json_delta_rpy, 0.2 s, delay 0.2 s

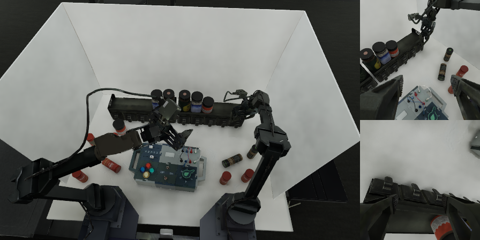R 443 -324 177, -1 30 -95, -38 88 29, 65. L 206 -39 490, 58 -62 -53, -73 -68 0, 66. Camera -161 -48 1096, 54 3 -84, 5 -100 0

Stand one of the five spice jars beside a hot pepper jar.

{"right": {"position": {"x": -32.9, "y": -19.9, "z": -2.0}, "rotation": {"roll": -4.6, "pitch": -1.3, "yaw": -15.3}, "grip": 1.00}, "left": {"grip": 1.00}}
